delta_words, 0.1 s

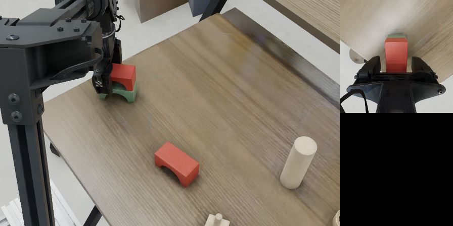R -96 525 481, 1 100 -1, -15 -1 -99, 52. Camera 576, 0 80 61, 100 0 0

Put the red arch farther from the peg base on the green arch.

R up 22 near 1 tipaway 0 open 1
